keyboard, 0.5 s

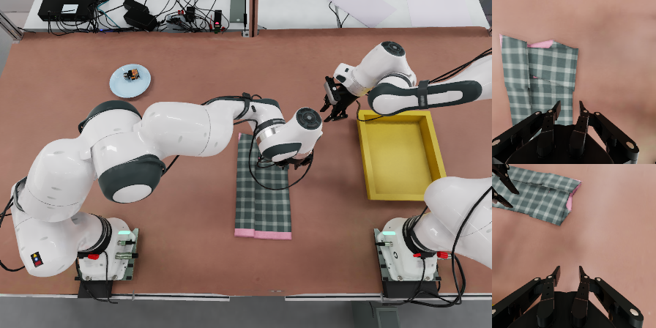R 313 952 573, -33 94 -7, -24 -1 97, 44. L 158 964 358, 0 100 0, 100 0 0, 44. Camera 1038, -1 93 36, 100 1 0

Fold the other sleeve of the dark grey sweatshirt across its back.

R> a1 f1 x1 L> x1
